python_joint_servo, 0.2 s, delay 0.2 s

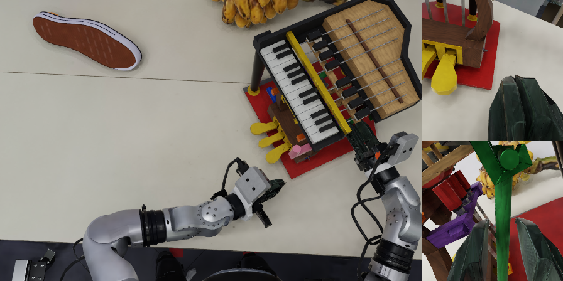R joints -21 -36 -25 9 53 35 35, 377 -250 140, 91 41 0, 36 -80 -48, 24. L joints -62 38 -79 -16 -74 3 19, 268 -108 88, 43 -85 -29, -85 -50 19, 0. Camera 87 38 933, 31 0 -95, -2 -100 0
right.servo_j([-0.370, -0.636, -0.428, 0.157, 0.929, 0.611, 0.603])
right.gripper.move(0.024)
left.servo_j([-1.076, 0.668, -1.374, -0.277, -1.290, 0.053, 0.339])
left.gripper.move(0.000)

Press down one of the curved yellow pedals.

right.servo_j([-0.182, -0.705, -0.541, 0.095, 1.000, 0.630, 0.740])
left.servo_j([-1.286, 0.716, -1.332, -0.093, -1.486, 0.285, 0.234])
